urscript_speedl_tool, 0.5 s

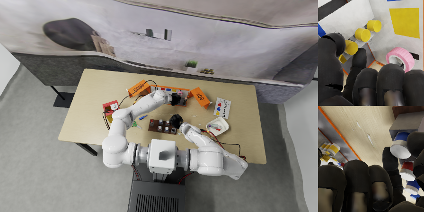R 139 1322 529, -4 100 9, 42 10 -90, 20, tips -36 -147 185, -19 -170 182, -25 -129 97, -21 -133 86, 2 -125 79. L 134 1301 730, -15 89 42, 97 5 24, 19, tips -31 134 200, -12 156 192, -20 121 109, -9 124 99, 0 122 84. Camera 1372, 1 89 46, 100 -1 0

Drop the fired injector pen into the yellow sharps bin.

speedl(in_tool([0.000, 0.000, 0.000, 0.00, 0.00, 0.00]), a=5) # right
rq_move(255) # right
set_thumb([0.000, 0.000, 0.000]) # right
set_index([0.000, 0.000, 0.000]) # right
set_middle([0.000, 0.000, 0.000]) # right
set_ring([0.000, 0.000, 0.000]) # right
set_little([0.000, 0.000, 0.000]) # right
speedl(in_tool([-0.008, 0.072, -0.126, 0.04, 0.08, -0.39]), a=5) # left
rq_move(176) # left
set_thumb([-0.009, -0.008, 0.002]) # left
set_index([-0.006, 0.011, 0.006]) # left
set_middle([0.000, 0.000, 0.000]) # left
set_ring([0.000, 0.000, 0.000]) # left
set_little([0.000, 0.000, 0.000]) # left
